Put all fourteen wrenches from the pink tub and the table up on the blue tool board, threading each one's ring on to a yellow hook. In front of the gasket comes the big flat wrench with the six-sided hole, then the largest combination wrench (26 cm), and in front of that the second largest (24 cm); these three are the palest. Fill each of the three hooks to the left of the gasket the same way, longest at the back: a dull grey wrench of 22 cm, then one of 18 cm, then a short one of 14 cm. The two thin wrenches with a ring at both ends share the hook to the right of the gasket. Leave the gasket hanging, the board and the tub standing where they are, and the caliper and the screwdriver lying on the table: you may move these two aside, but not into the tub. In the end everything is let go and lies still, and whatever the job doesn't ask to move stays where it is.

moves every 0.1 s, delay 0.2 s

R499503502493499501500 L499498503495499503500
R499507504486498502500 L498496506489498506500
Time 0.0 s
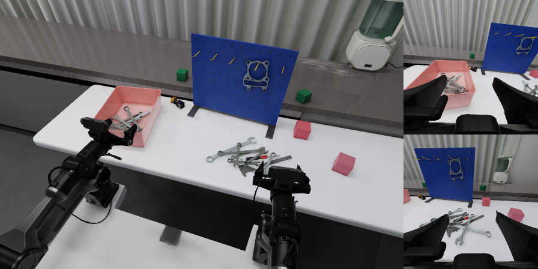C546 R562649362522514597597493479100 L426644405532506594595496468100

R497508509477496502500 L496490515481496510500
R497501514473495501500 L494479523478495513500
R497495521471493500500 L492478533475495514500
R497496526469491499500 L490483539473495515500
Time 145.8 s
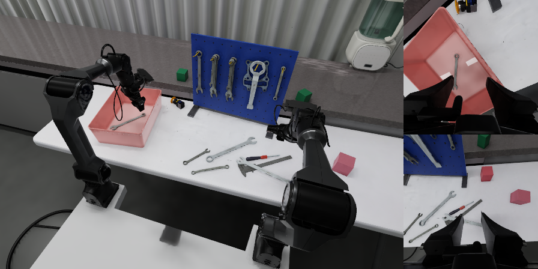C546 R573645387516582555596500472036 L424656451506597522566513426070

L468535527493503504500
L482531517493505502500
L492512510498504501500
L496497508502502501500
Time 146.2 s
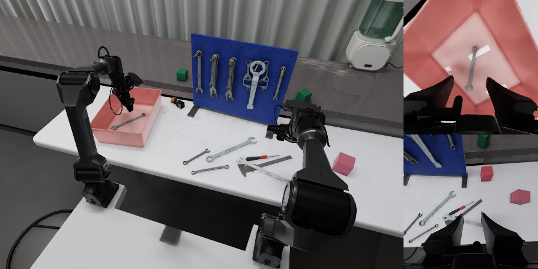C546 R573645387516582555596500472036 L411672460502599510565506424070

L498488507504501500500
L498486507505500500500
L498486507504500500500
L498486507504500500500
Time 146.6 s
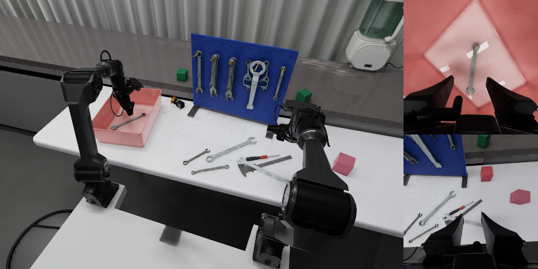C546 R573645387516582555596500472036 L411674460502600507563504423070

L499487505504500500500
L499491503
L500494501
L500497501
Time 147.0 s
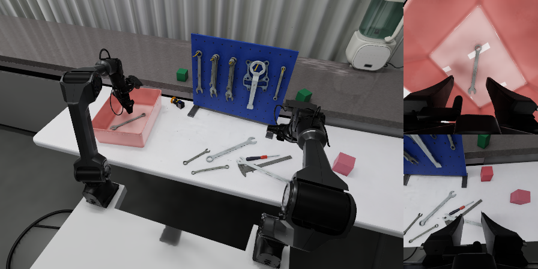C546 R573645387516582555596500472036 L410672462502599511564507423070

hold
hold
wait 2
R485498498500506509506 L502513498497501500477
R470498496500513517506 L504526496494502500477
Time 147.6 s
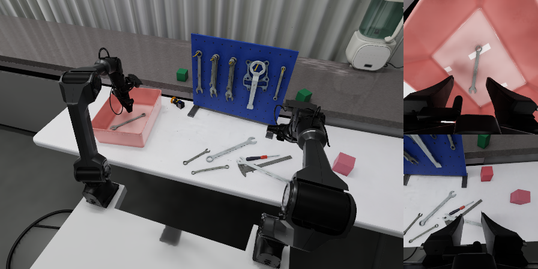C546 R573645387516582555596500472036 L410671462502599511563508423070

R446507496495520527513 L506538495492503501476
R430515497490524533511 L507547494491503501487
R423527497481528532515 L506544494493503500494
R421538496474531528510 L504539494495502500500
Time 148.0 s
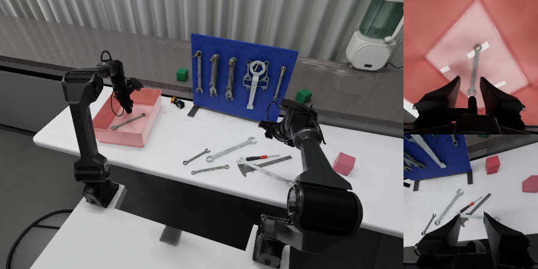C546 R558646387505586551587521456052 L411679461502600506562503422037

R421544495470534521513 L503530493496502500500
R422546493468536514509 L503525492496501500500
R426544492471537506505 L503518492497501500500
R430542491473537501500 L503513493
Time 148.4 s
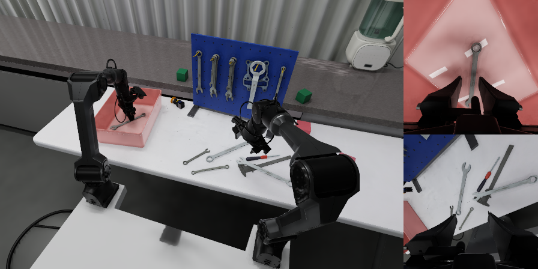C546 R530659388493597525559524423069 L411688461502600502561501421036

R444532491480531498500 L503509494
R458522492486524497500 L503507494
R480509490491514497500 L503507494
R495501488493506497500 L502506495
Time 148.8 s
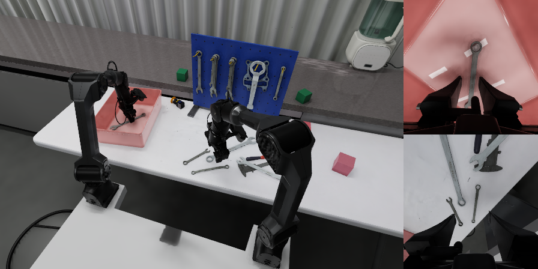C546 R507672390496600507528508404070 L411689460502600502561500421036

R505497487494502497500 L502504497
R507495487495500497500 L501502498
R508495486495500497500
R508495486495500497500
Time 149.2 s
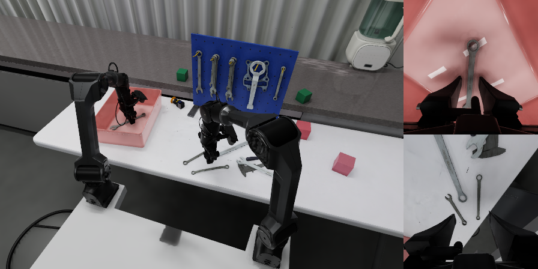C546 R504674390496600505523506403070 L412691459502600500560499420036

R507495488496500498500
R505495492
R503497495
R502499496
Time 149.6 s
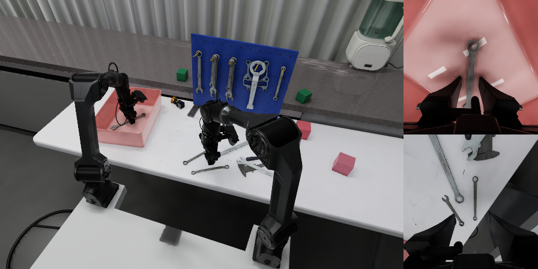C546 R505672388498600502523503403070 L412691459502600500560499420036

R502501498
R501501498
R501502499
hold
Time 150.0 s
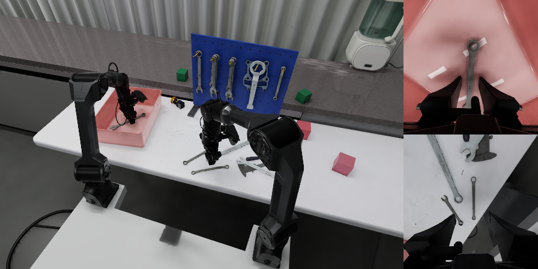C546 R506672387498600502523502403070 L412691459502600501560499420036

hold
hold
R500514501501500500476 L500501500499500500464
R499527502501501500476 L500501500499500500464
R499538502501501500475 L499501501500500500479
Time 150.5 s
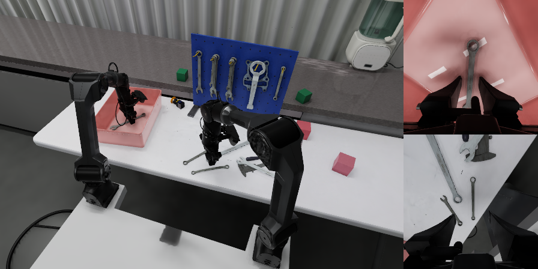C546 R506673386499600500523501403059 L412691459502600500560499420022

R498544504501501500486 L498501501500499500490
R499540503501501500493 L498494499499499500490
R500533504 L498488496498499500490
R501525502500502499500 L503473495
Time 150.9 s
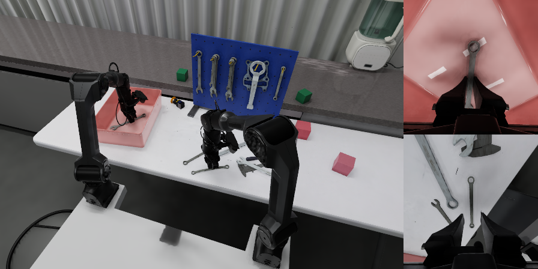C546 R506685386499600500523500403034 L413691459502600500560499420012

R502521501 L509457495
R502514500 L517441502507499498490
R501509502 L524432508514499497490
R501505503 L534422507525498491490
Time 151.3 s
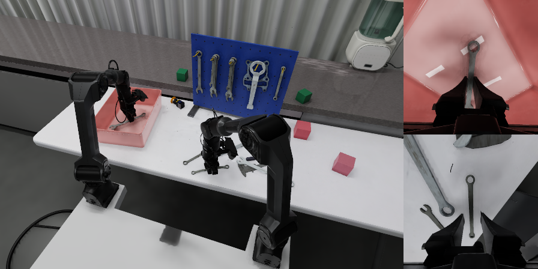C546 R506691385500600499523499403034 L415683456502600498560497420012

R501504503 L543415504533497487490
R501503503 L554415502540496481490
R501503502 L562419504544495477490
R501503502 L570427505544493471490
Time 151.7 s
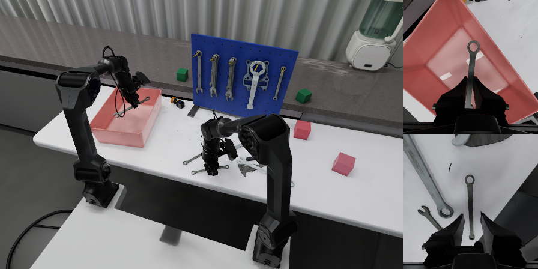C546 R506692385499600500522500403034 L427659456512596527561514422012

R501502501 L575431506543492466490
L578439508540489461490
L579443510538487457490
L575448512535484457490
